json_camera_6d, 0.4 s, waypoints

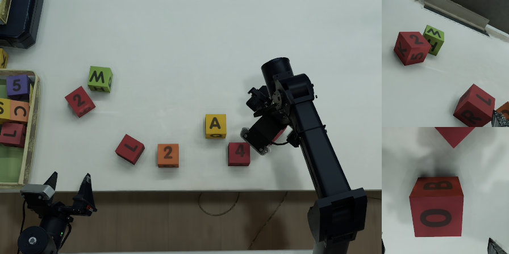R 196 -11 1305, 0 24 97, -73 -67 16, 77. L -268 116 1261, 23 -87 44, 89 0 -46, 88. Camera 1361, 0 -24 -97
{"right": {"position": [0.196, -0.011, 1.305], "rotation": [-0.688, 0.704, -0.174, -0.726, -0.669, 0.162], "gripper": 0.077}, "left": {"position": [-0.268, 0.116, 1.261], "rotation": [-0.393, -0.499, -0.772, 0.890, 0.003, -0.456], "gripper": 0.088}}

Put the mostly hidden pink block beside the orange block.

{"right": {"position": [0.197, 0.002, 1.360], "rotation": [-0.688, 0.706, -0.168, -0.726, -0.669, 0.160], "gripper": 0.078}, "left": {"position": [-0.269, 0.116, 1.260], "rotation": [-0.393, -0.499, -0.772, 0.890, 0.004, -0.455], "gripper": 0.088}}
